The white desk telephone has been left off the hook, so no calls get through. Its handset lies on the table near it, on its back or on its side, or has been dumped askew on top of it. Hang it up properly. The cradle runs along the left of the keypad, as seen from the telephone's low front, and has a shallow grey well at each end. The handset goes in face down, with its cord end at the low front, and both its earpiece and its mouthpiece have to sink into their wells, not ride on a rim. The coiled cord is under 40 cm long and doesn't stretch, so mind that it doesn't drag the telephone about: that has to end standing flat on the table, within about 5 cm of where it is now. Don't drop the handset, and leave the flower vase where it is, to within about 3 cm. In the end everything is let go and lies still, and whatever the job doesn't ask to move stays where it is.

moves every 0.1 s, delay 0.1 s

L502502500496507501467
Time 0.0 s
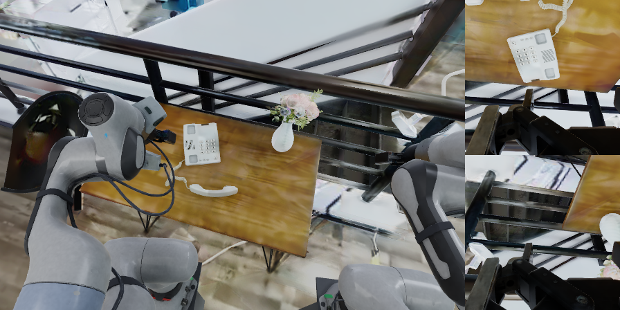C556 R620669357504588547401499512088e591627210 L440668381505588547401499512087e438626232

L504504499492513501467
L508510499489519502468
L512511500487522502483
L518515502486524502500
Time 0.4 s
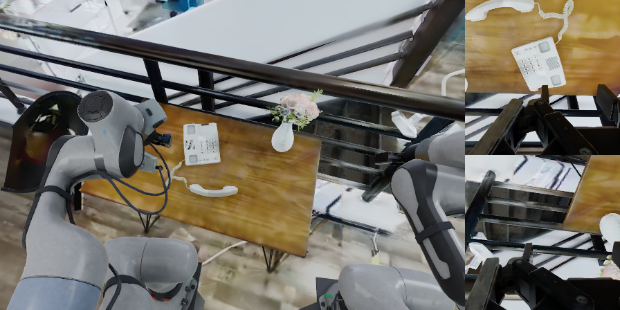C556 R620669357504588547401499512088e591627210 L441672380509591540403498526055e435624235

L521518503486524504500
L523523503486524505500
L524527502486524506500
L525531501487523507500
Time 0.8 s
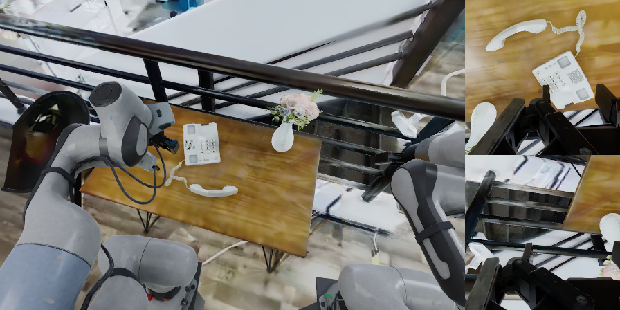C556 R620669357504588547401499512088e591627210 L448680379513596525412499548055e430617243

L526533501488523508500
L518523501491517506500
L518524501492517507500
L519525502492517508500
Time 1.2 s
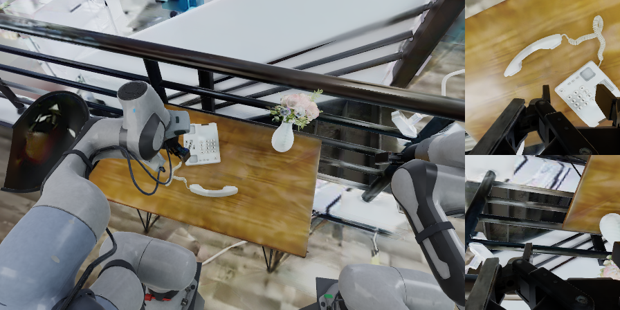C556 R620669357504588547401499512088e591627210 L455690378511599512423501564055e427612252

L516521503494515507500
L519526504494516508500
L521529505494518508500
L519526506496516508500
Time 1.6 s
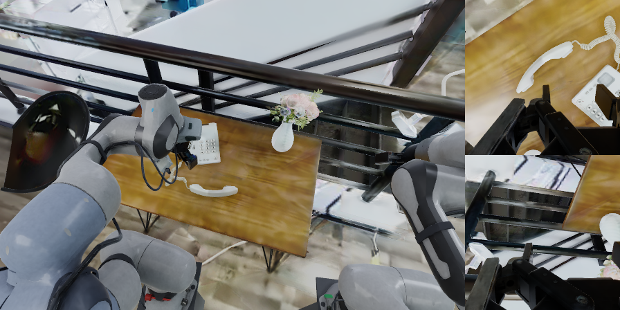C556 R620669357504588547401499512088e591627210 L460697377507600505432502573055e427608259

L521530506496517509500
L522533506496518509500
L519528506496516508500
L520531505496517509500
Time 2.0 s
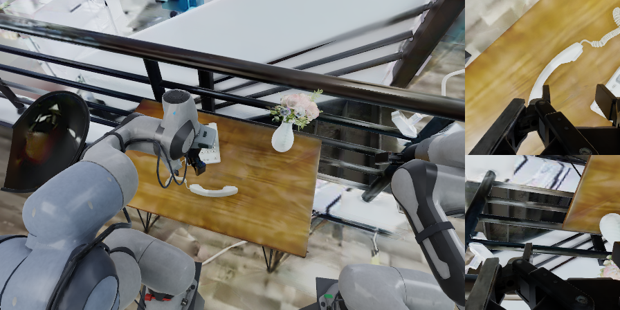C556 R620669357504588547401499512088e591627210 L467708376500600498446501584055e430603270

L521534506496519510500
L518527507497516509500
L520530507497517510500
L520531508497519511500
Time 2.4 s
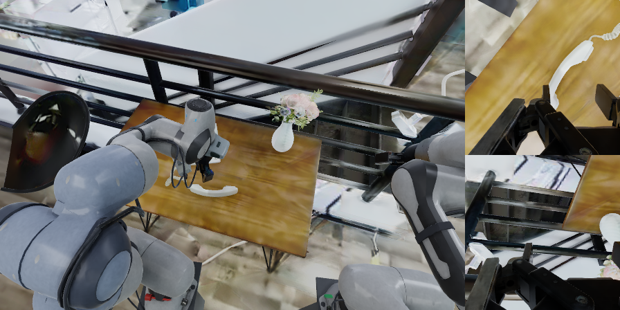C556 R620669357504588547401499512088e591627210 L472718375491599494460501591055e435601280

L515523508498516508500
L515524508498517509500
L513522509498517509500
L512519509499515508500
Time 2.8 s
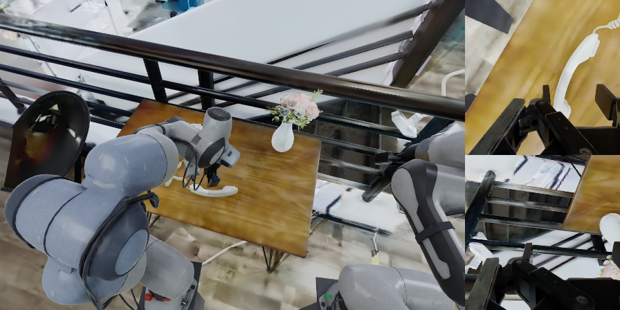C556 R620669357504588547401499512088e591627210 L476725375482598494473501596055e440599288

L512518508499515508500
L510516508500515508500
L508514508500514507500
L508511508500512506500
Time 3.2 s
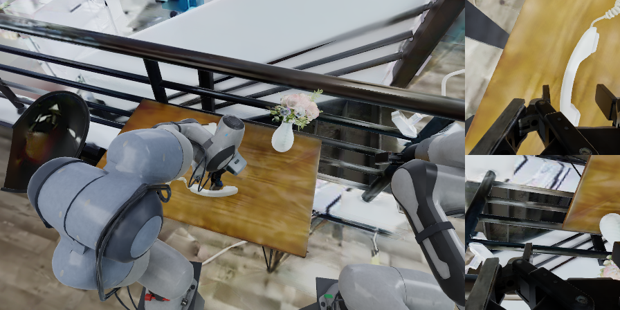C556 R620669357504588547401499512088e591627210 L478731375474596495486501599055e444599295

L506507508500509504500
L505506509500510504500
L503506509501511505500
L503507508501512506500
